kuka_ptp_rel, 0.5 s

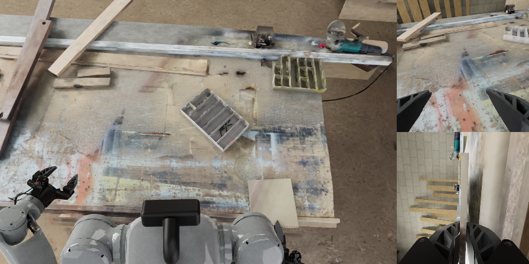R joints -142 -97 131 -77 75 34 70, 81 -373 24, 100 -5 -5, -5 0 -100, 7. L joints 132 -74 -149 -122 -11 28 -68, 258 412 177, 77 -28 -57, -36 -93 -3, 79. Camera -27 -46 1275, 37 -2 -93, -2 -100 2

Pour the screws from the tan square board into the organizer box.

R: PTP_REL {A1 2.49, A2 -1.87, A3 0.00, A4 2.98, A5 0.86, A6 -2.74, A7 1.60}
R: GRIP(0.0)
